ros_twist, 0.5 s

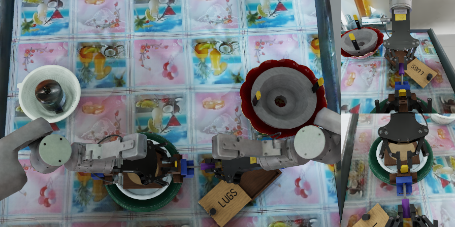R 319 -74 101, 1 71 -71, 100 -1 0, 13. L 321 17 118, -1 -89 -46, -100 0 1, 13. Camera 130 21 1089, 30 -1 -95, -3 -100 0

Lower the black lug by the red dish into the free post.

right_twist: {linear: {x: 0.001, y: 0.030, z: 0.000}, angular: {x: 0.00, y: 0.00, z: 0.00}}
right_gripper: {position: 0.000}
left_twist: {linear: {x: 0.000, y: 0.000, z: -0.002}, angular: {x: 0.00, y: 0.00, z: 0.00}}
left_gripper: {position: 0.000}
